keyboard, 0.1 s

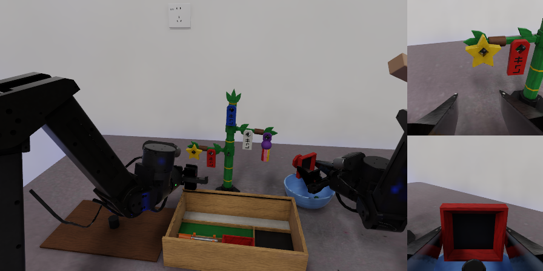R 288 367 679, -53 0 85, 85 -1 53, 62. L -55 355 637, 26 25 93, 96 -1 -27, 40. Camera 478, 0 38 93, 100 0 0

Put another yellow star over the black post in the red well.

R> x10 L> d4 f4 w7 i1 q1
